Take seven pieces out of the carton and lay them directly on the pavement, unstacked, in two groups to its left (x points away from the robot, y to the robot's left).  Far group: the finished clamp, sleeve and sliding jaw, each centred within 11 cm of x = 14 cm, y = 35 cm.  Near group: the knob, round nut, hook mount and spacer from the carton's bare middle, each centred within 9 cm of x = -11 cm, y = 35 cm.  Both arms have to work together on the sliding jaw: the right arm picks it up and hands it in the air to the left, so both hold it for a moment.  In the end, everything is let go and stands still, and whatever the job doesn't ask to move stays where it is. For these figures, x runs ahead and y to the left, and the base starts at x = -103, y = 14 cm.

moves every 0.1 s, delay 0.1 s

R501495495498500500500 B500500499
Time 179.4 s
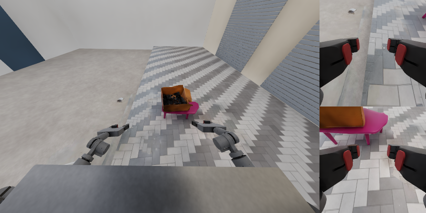C544 R604693391503569572600499497106e611634245 L398712394501568573600499499106e389636244 E500543

R501488491497500500500 L498502499
R502482485495500500500e522494510 L497502499
R504478480494500500500e529491515 L498501499
R506472474492501500500 L498501499
R506468470490501501500 L499502499
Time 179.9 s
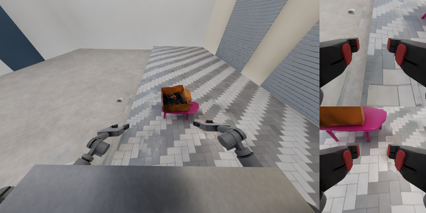C544 R606686383503575566600499496106e617631250 L398712394501568573600499499106e389636244 E500543

R506462465489501501500e521483539 L499502499
R506459460487501500500e522477547 L498501499
R509457458487501500500 L498501499
R508456458487501501500 L498501500
R506460462488501501500 L498501500
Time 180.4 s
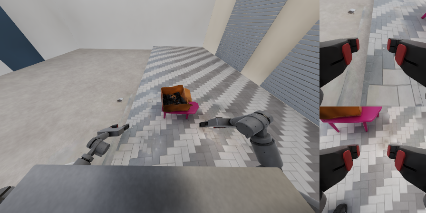C544 R609667362503588547600500493106e624622270 L398712394501568573600499499106e389636244 E500543

R505464467489501500500 L498501499
R504470473491500500500e504471533 L499501499
R504474477493500500500e509473525 L499501499
R505481482495500500500 L498502499
R503485487496500500500 L498502499
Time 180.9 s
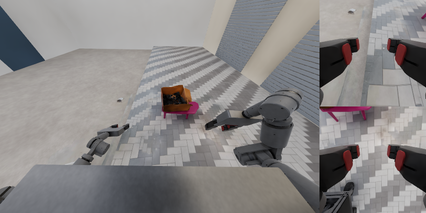C544 R610651347502595531600501491106e624609289 L398712394501568573600499499106e389636244 E500543

R502491494e518485503 L499502499
R502496499 L498501499
L498501499
L498501499
L498501499
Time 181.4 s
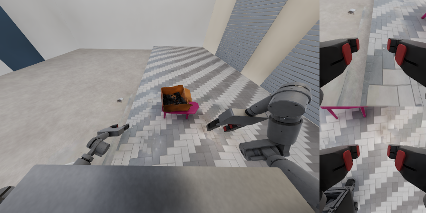C544 R611649344502596528600501491106e629603291 L398712394501568573600499499106e389636244 E500543

L499502499
L499502499
L498501500
L498501499
L498501499
L498502499
L498501500
L499501499
B504502500
L498502499 B509504500
L498501500 B513506499
L498501499 B517508500
L498502499 B518509500
L498501499 B519509500
L499501500 B519509500
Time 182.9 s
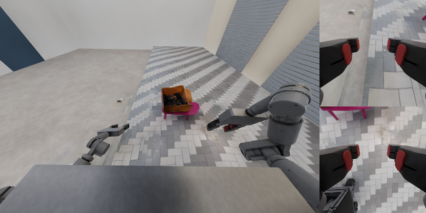C544 R615646344502596528600501491106e632601290 L401709394501568573600499499106e392633244 E500543

L499502499 B519509500
L498501499 B519509500
L498501499 B519509500
L498501499 B518509500
L498501499 B518509500
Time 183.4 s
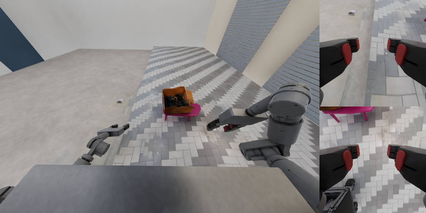C544 R610649348501596528600501493106e629603295 L396712393500568573600499501106e390636243 E500543

L499501500 B518509500
L499502500 B518509500
L498502499 B519509500
L498501499 B519510500
L498501499 B519510500
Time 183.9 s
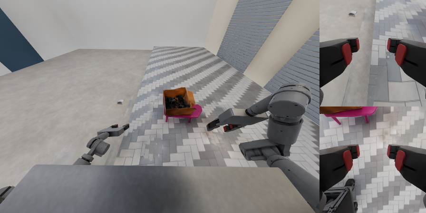C544 R611649344502596528600501491106e628603290 L397712393501568573600499500106e389636243 E500543

L498501499 B519510500
L498501499 B519509500
L499502499 B519509500
L499502499 B518509500
L498501499 B518509500
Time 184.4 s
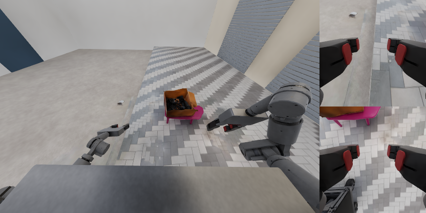C544 R611650343502596528600501492106e629605290 L397713392501568573600499500106e389638242 E500543

L498501499 B518509500
L498501499 B519509500
L498501499 B519509500
L499502499 B519510500
B519510500
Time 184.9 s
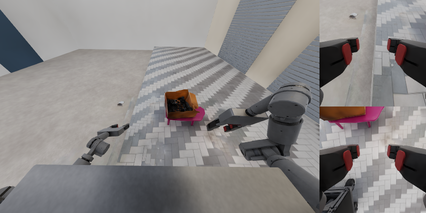C544 R610649341502596528600501490106e627604287 L397712393502568573600499499106e387636243 E500543

L498501500 B519510500
L498501500 B518509500
L498501499 B518509500
L498502499 B518509500
L498502499 B519509500
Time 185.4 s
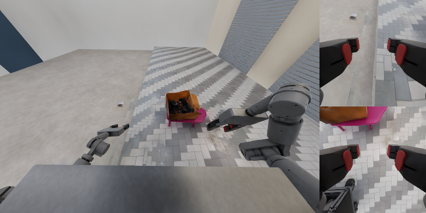C544 R614650344501596528600501493106e633605291 L400713389500568573600499501106e394637239 E500543

L498501499 B519509500
B519509500
L499501499 B519510500
B519510500
L499502499 B518510500
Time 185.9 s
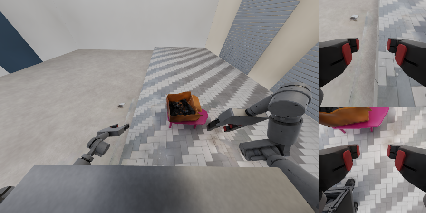C544 R613649347502596528600501491106e631603293 L400712397501568573600499499106e391636247 E500543

L498502500 B518509500
L498501500 B518509500
L498501499 B519509500
L498501499 B519509500
L498501499 B519509500
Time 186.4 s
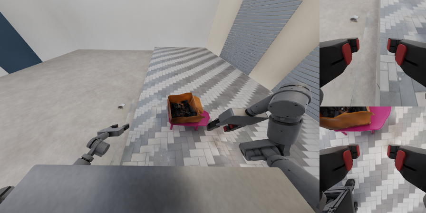C544 R611651346502596528600501492106e629606292 L397715394501568573600499500106e389638244 E500543

L498501499 B519509500
B519510500
B519510500
B519510500
B518509500
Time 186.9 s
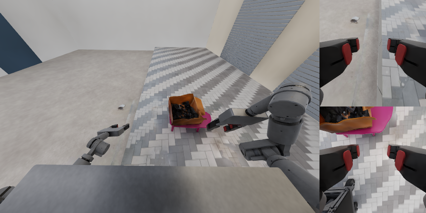C544 R613650343502596528600501492106e631605289 L399714391501568573600499500106e392638240 E500543

B518509500
B518509500
B518509500
B519509500
B519509500
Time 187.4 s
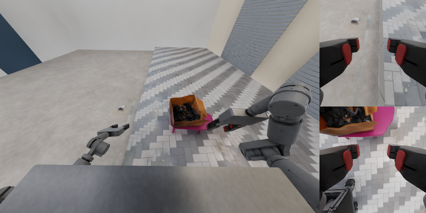C544 R611648343501596528600501493106e630602290 L397711389500568573600499501106e391635238 E500543

B519510500
B519510500
B519510500
B519509500
B519509500
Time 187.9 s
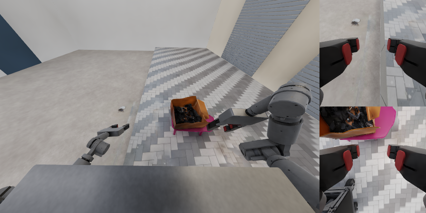C544 R611649343502596528600501492106e629604290 L397712391501568573600499500106e389636241 E500543

B518509500
B518509500
B518509500
B518509499
B519509499
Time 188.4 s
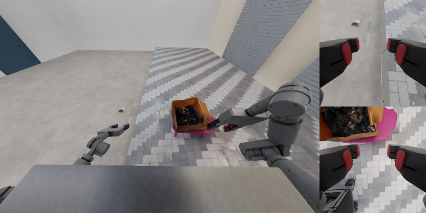C545 R612654344502596528600501491106e630608290 L398717393501568573600499500106e390641243 E500543

B519510500
B519510500
B519510500
B519509500
B519509500
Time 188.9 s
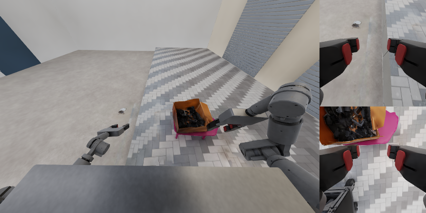C544 R607646348502596528600501492106e625601295 L393710395500568573600499501106e386634245 E500543

B519509500
B518509500
B518509500
B518509500
B518510500
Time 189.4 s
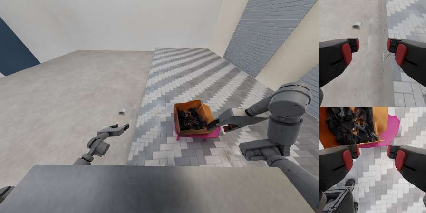C544 R613649343502596528600501492106e632604290 L400713391501568573600499500106e392637241 E500543

B519510500
B519510500
B519509500
B519509500
B519509500
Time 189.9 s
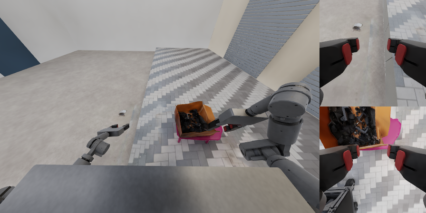C544 R610648344502596528600501492106e628603290 L397711392501568573600499500106e389635242 E500543

B519509500
B519509500
B518509500
B518510500
B518510500
